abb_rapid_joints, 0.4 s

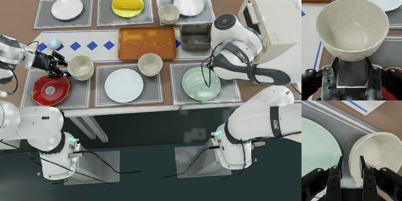R joints 31 -43 -14 -171 -32 125 17, 288 -367 70, 11 -23 -97, 41 -87 26, 31. L joints -4 -16 18 -160 -47 117 141, 324 354 43, 0 -74 -67, -100 0 0, 47. Camera -257 -12 931, 41 -2 -91, -5 -100 0
T_ROB_R: MoveAbsJ [30.5,-43.5,-13.7,-170.9,-31.8,124.9,16.5], vmax, fine, tool0;
T_ROB_R: g_MoveTo 31.1;
T_ROB_L: MoveAbsJ [-3.7,-15.9,18.4,-160.2,-47.5,117.3,141.2], vmax, fine, tool0;
T_ROB_L: g_MoveTo 47.3;

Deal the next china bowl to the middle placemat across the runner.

T_ROB_R: MoveAbsJ [36.0,-45.6,-13.3,-166.0,-28.7,118.4,16.1], vmax, fine, tool0;
T_ROB_R: g_MoveTo 31.3;
T_ROB_L: g_MoveTo 46.9;
